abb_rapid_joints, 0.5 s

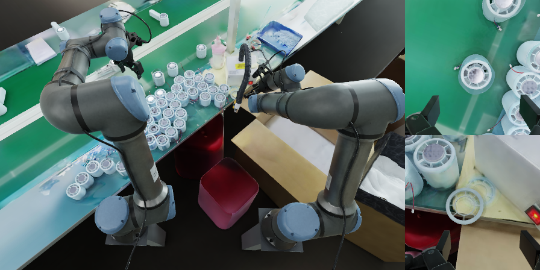R joints -80 -121 -110 -12 113 -39, 659 -212 51, 34 46 -82, 81 -59 0, 77. L joints -73 -113 -86 -71 90 41, 648 369 164, 0 0 -100, -42 -91 0, 87. Camera -130 2 1019, 48 2 -88, 4 -100 0
T_ROB_R: MoveAbsJ [-79.6,-121.3,-110.1,-11.8,113.3,-38.9], vmax, fine, tool0;
T_ROB_R: g_MoveTo 77.2;
T_ROB_L: MoveAbsJ [-72.7,-113.4,-85.9,-70.7,90.1,41.3], vmax, fine, tool0;
T_ROB_L: g_MoveTo 87.3;

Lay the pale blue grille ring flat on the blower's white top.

T_ROB_R: MoveAbsJ [-76.9,-123.0,-109.3,-9.9,112.1,-36.3], vmax, fine, tool0;
T_ROB_R: g_MoveTo 77.6;
